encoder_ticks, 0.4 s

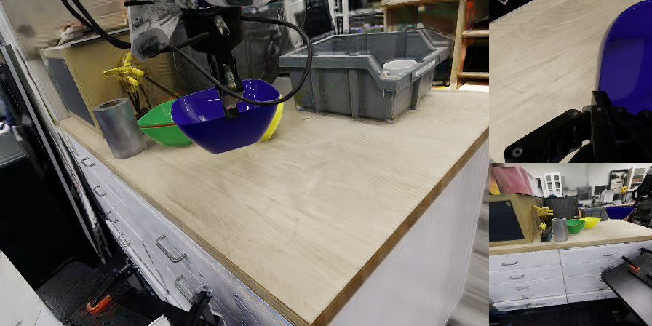R joints -13 -32 -17 -153 11 128 12, 368 -144 199, 23 21 -95, 70 64 31, 2. Camera -14 -418 356, 72 51 -48, 47 -86 -20
1900,1683,1859,308,2174,3509,2188,2

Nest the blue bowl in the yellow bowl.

1887,1688,1873,320,2155,3497,2207,0
